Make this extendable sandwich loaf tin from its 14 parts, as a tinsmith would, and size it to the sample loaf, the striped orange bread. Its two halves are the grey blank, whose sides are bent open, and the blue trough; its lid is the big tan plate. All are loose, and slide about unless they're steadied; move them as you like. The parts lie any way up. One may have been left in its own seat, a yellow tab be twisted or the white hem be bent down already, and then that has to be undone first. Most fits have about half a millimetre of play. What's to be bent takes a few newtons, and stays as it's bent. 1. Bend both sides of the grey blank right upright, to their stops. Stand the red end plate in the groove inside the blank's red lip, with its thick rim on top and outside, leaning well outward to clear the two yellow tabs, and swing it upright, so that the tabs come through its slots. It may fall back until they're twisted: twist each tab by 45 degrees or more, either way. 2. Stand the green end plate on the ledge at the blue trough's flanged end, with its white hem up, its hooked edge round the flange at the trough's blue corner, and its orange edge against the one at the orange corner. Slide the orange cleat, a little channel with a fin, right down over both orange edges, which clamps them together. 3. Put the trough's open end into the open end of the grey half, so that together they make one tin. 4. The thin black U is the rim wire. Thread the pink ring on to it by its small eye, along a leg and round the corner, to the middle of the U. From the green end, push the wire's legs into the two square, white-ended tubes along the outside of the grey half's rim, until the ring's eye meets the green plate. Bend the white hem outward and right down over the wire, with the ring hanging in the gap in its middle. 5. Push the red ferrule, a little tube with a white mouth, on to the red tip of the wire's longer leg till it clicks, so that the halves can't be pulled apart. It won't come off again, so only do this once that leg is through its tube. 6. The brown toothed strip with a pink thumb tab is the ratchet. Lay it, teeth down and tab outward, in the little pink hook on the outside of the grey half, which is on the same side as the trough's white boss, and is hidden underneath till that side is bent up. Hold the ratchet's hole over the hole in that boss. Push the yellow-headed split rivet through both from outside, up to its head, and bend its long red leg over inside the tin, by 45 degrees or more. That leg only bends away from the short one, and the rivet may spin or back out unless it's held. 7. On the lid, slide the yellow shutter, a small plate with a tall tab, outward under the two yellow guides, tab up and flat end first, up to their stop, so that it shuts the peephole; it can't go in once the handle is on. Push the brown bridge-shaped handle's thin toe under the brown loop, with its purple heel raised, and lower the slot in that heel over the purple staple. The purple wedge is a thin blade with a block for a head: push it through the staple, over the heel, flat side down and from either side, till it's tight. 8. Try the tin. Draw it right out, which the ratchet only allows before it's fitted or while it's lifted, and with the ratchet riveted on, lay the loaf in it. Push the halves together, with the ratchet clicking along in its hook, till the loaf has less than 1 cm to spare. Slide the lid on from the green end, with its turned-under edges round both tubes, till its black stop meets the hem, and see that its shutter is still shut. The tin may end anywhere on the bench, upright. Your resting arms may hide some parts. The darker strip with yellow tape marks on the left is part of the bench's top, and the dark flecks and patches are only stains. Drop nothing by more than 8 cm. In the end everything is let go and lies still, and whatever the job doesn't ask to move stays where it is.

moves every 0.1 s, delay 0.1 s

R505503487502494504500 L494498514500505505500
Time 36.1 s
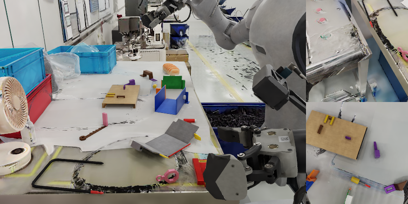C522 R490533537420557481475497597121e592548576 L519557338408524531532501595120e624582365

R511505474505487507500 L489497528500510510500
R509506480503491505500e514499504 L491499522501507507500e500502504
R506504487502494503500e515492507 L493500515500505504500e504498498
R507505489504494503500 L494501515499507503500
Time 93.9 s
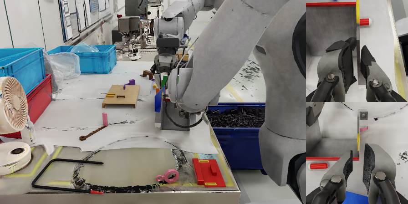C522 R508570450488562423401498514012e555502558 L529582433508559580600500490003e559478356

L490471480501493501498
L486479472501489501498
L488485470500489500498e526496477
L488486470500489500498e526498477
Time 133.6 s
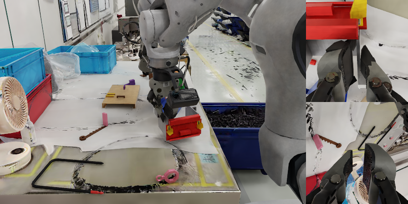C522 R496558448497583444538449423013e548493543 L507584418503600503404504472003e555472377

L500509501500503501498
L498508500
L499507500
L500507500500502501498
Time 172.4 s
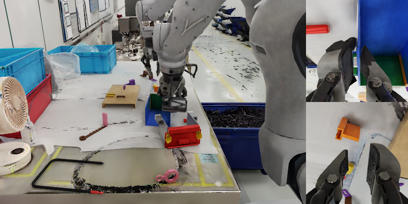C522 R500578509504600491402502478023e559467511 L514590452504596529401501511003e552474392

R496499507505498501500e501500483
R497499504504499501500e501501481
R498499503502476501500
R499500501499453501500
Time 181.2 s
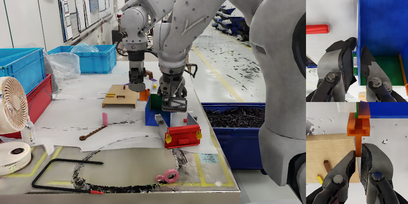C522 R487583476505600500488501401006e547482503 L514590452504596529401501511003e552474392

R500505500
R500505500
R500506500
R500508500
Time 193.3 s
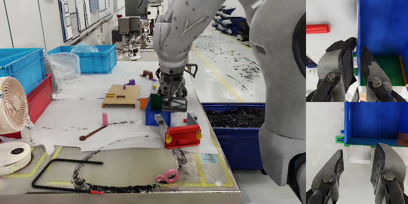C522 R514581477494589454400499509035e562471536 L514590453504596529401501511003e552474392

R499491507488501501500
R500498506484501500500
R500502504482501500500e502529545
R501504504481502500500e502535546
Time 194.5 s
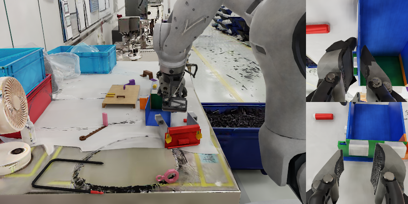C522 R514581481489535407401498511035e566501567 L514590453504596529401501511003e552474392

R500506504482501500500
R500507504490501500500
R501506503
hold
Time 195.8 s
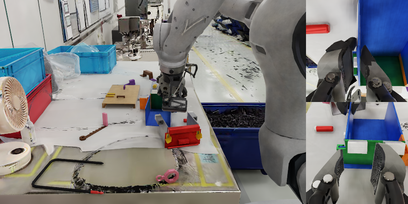C522 R513582481487516402401498513035e565511569 L514590453504596529401501511003e552474392

R501503494
R500501493
R501501493
R501502493
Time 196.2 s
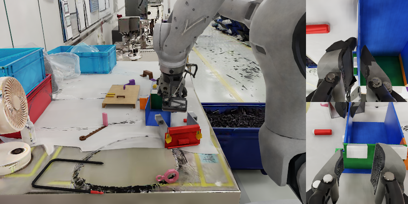C522 R513583479486515402401499514035e563512568 L514590453504596529401501511003e552474392

R501501494
R501501495
R500501495
R501501496500499499466
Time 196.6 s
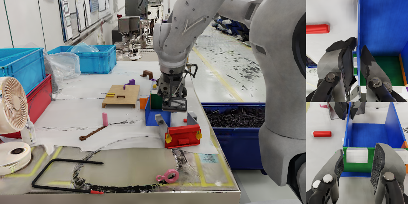C522 R513583477487515402401499513035e562512567 L514590453504596529401501511003e552474392

R501501498500499499466
R500501499500500500476
R501501500501500500476
R501501500501500500476
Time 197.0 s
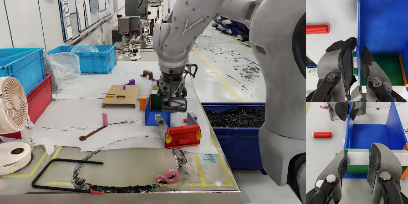C522 R513583477487515402401499513026e562512567 L514590452504596529401501511003e552474392

hold
hold
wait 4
R500500499506500499490
R500501499513500499490
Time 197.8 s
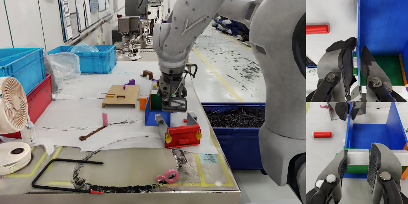C522 R513583476487519403401499513026e562510567 L514590452504596529401501511003e552474392

R500500500516499500490
R499498500516499500490
R499498499515499499490
R500497499515500500490e504480496
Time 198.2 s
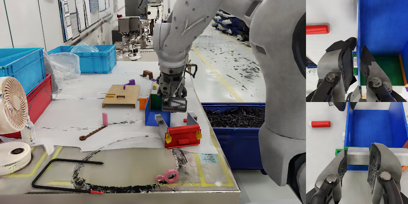C522 R513584476488540409401499513026e564502566 L514590452504596529401501511003e552474392

R500497499516500500490e504480495
R500496498515499500490
R499496498515498500490
R499497498515499500490
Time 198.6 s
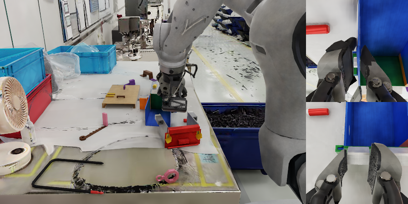C522 R513583476489560421401499513026e564493562 L514590452504596529401501511003e552474392

R499497497516499500490
R499497497516499500490
R499497497516499500490e496480479
R499497497515499500490e496482479
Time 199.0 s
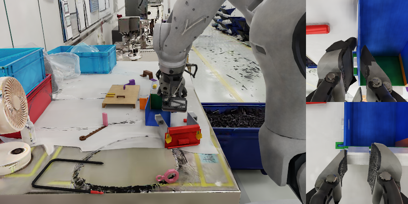C522 R513583476491577437401499513026e562484554 L514590452504596529401501511003e552474392

R499497496515499500490
R499498496515498500490
R499498496515498500490
R499498496516499500490
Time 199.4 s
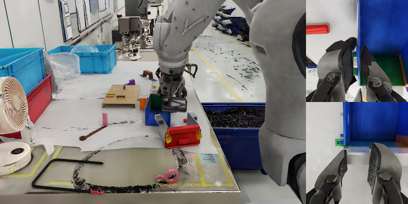C522 R513583475493589454401499512026e561477544 L514590452504596529401501511003e552474392

R499498496509499500490
R499498496503498501490e498500496
R499499496
R499499496
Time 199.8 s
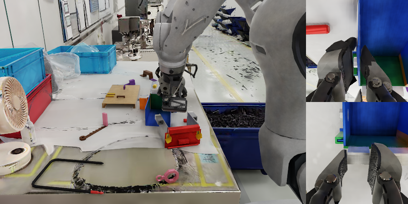C522 R513582475494593463401498510026e560474539 L514590452504596529401501511003e552474392

R499499496
R499499496
R499499496
R500499496
R500499496498500500514 L500500500500500500514
R499499496498500500510 L500500500500500500513
R499499497499500500508 L500500500500500500510
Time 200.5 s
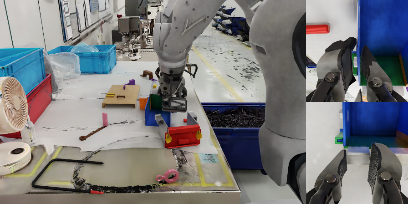C522 R513582474494592462401498510034e560474539 L514590453504596529401501511013e552473392

R499499499 Le503496510
R500490503 L499494497e507491510
R501481507 L498487493
R511477511496502501500 L499480489499499501500
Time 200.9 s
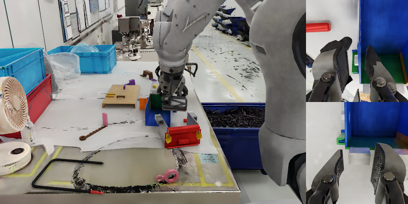C522 R513579475494592462401498510035e562474542 L514587452504596529401501512014e554471393

R522479514492504502500 L500477485499498501500
R524484513492504501500e531505542 L500479485499497501500
R518494511491504501481e524514540 L503488477497494502500e518483498
R513503510489505502481 L507495467494492503500e520482500
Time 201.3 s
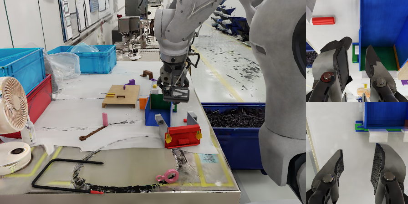C522 R521573480490588453401496515029e572475553 L514580445501596527400500507014e560465391

R514507511488506501487 L508497461492491503500
R510504507492504500500 L505498476495494502500
R494510504492504501484 L504498477495494501514
R481516503490504502485 L506498469493493499514
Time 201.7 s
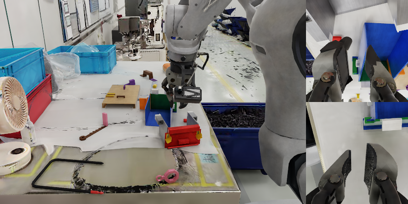C522 R523576482484580443402495520007e577482564 L516580434496598518400497498019e566460390

R478523506489506500494 L507497462492491499509
R487516505494504499500 L504497476495494500500
R487518504496503499500 L504498477496495498500
R484519501496502500500e487520503 L505498473495494497500
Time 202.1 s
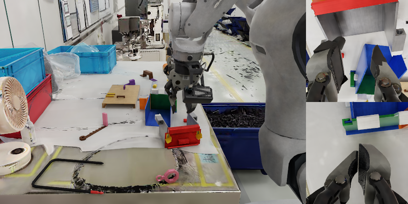C522 R517582484480574435403496526000e574490567 L518579422497600508401498489028e569457389

R484520501496503500500e487521502 L506498472495493497500
R487516500496502500500 L505498478496494497500
R492511500 L503499484497496498500
R495510498499501500500 L500499493499489499500
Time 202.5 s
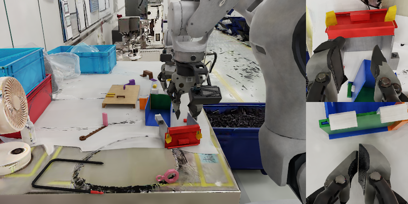C522 R511589484478570433404497529000e569495567 L520579412500600501402501482028e570456389

R496510495 L500499498500483500500
R497510495 L499499499499483501500
R498508496 L499499499500486500500
R499506497499500500500 L499500499500489500500
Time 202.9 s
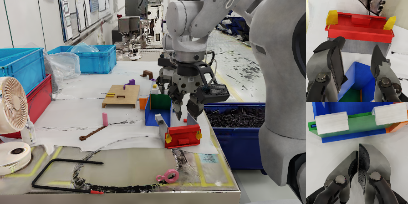C522 R510592483477570432404497529000e566497566 L520578412501600502408502460028e571456391

R498506497 L498500498500490501500
R498506497 L499500499500490500500
R498505497 L499500498500490500500
R499504498 L498500499499492501500
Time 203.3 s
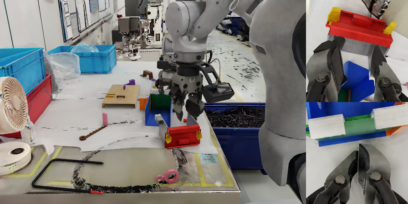C522 R509594481477569432404497529000e564498565 L520578412501600502415502448028e571456392

R499502499 L499500499499472500500
L499499499500452500500e500500500
L499499498500447500500e499501495
L499499501501447500500
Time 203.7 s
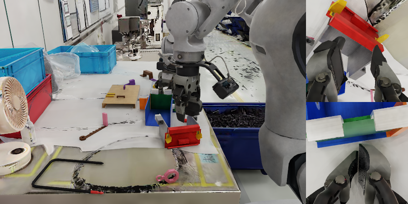C522 R509594481477569432404497529000e564498564 L520578411500600501458501409028e571456393

L499500501501446500500
L498500500500446500500
L498500499500470500500
L497500499500493501500e499501493
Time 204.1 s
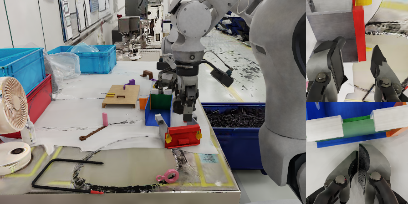C522 R509595481477569432404497529000e564498564 L521578411500600502523502403028e571456392

L498500498e499501493
hold
L498500498
L498500498
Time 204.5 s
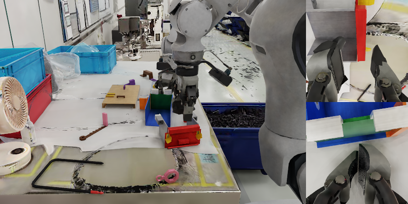C522 R509595481477569432404497529000e564498564 L521578411500600502523502403028e570456390

L498500498
hold
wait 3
L500509499
L500516499
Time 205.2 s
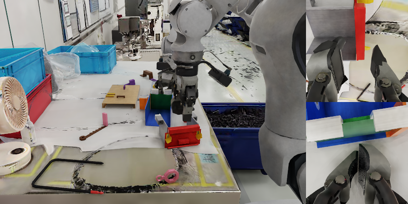C522 R509595481477569432404497529000e564498564 L520579410498600502523502403028e569457390

L502518499501500500500
L502513499
L502511500
L501509501
